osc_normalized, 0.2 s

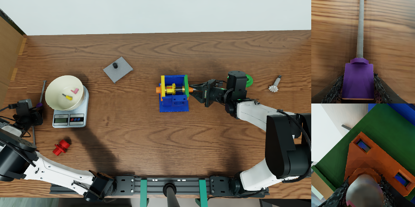R 384 -94 97, 41 81 -41, -69 -1 -72, 27. L 330 626 19, 80 4 -59, 8 -100 4, 26. Camera 68 33 799, 34 4 -94, 0 -100 -4

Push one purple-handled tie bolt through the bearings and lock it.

[0.000, 0.000, 0.000, 0.000, 0.000, 0.000, 0.47, 0.004, -0.040, 0.256, -0.009, -0.005, -0.033, 1.00]
